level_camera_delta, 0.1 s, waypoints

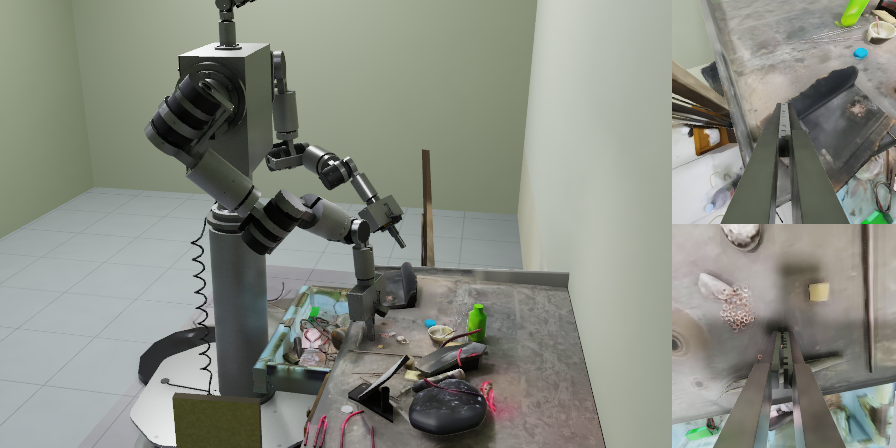R 93 909 1635, 11 99 -5, -44 0 -90, 3. L 202 795 2000, 55 74 -38, -58 0 -82, 0. Camera 922, 0 34 94, 100 0 0

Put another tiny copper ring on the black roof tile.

R500500500500499499497 L500498497501499500500
